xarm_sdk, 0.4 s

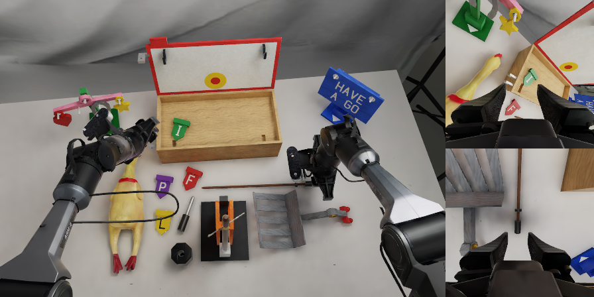R 389 -237 61, 0 -2 -100, 100 -5 0, 36. L 491 186 158, 59 -27 -76, 37 -75 55, 58. Camera 94 30 899, 43 -4 -90, -9 -100 0
right.set_servo_cartesian([389.0, -236.8, 60.9, -179.9, 0.9, 87.3])
right.set_gripper_position(303)
left.set_servo_cartesian([491.1, 186.0, 157.8, 144.1, -20.1, 40.1])
left.set_gripper_position(492)

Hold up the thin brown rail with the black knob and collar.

right.set_servo_cartesian([389.0, -236.8, 61.0, -180.0, 0.9, 87.2])
right.set_gripper_position(298)
left.set_servo_cartesian([461.9, 178.5, 126.6, 160.2, -19.1, 18.7])
left.set_gripper_position(481)
